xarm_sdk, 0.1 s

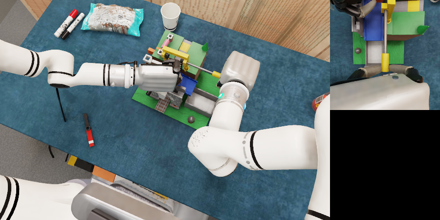R 450 -90 201, 9 28 -96, 100 -5 8, 13, tips -4 78 123, -2 116 129, -9 86 77, -27 86 72, -46 90 69. L 438 61 169, 84 -6 -53, -5 -100 3, 10, tips -2 79 132, 0 114 138, 10 86 85, 28 87 81, 46 93 78. Camera 132 -46 767, 28 11 -95, 39 -92 0
right.set_servo_cartesian([450.2, -89.9, 200.6, 175.2, -16.3, 88.6])
right.set_gripper_position(112)
right.move_thumb(-3.8, 78.2, 123.1)
right.move_index(-1.8, 116.4, 129.2)
right.move_middle(-8.9, 86.0, 77.1)
right.move_ring(-26.8, 85.6, 72.1)
right.move_little(-45.8, 90.4, 68.8)
left.set_servo_cartesian([437.7, 60.7, 169.2, 176.7, -57.7, -0.1])
left.set_gripper_position(90)
left.move_thumb(-1.9, 78.5, 131.7)
left.move_index(0.0, 114.3, 138.4)
left.move_middle(9.7, 85.8, 85.1)
left.move_ring(27.7, 87.1, 80.6)
left.move_little(46.3, 93.3, 77.8)

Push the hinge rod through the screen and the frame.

right.set_servo_cartesian([452.3, -85.0, 200.3, 175.8, -16.4, 89.4])
right.set_gripper_position(0)
right.move_thumb(-3.8, 77.9, 123.2)
right.move_index(-1.8, 116.2, 129.1)
right.move_middle(-8.9, 86.0, 77.0)
left.set_servo_cartesian([437.5, 60.5, 169.3, 176.6, -57.6, -0.1])
left.set_gripper_position(0)
left.move_thumb(-1.9, 78.0, 131.9)
left.move_index(0.0, 113.8, 138.1)
left.move_little(46.3, 93.3, 77.9)
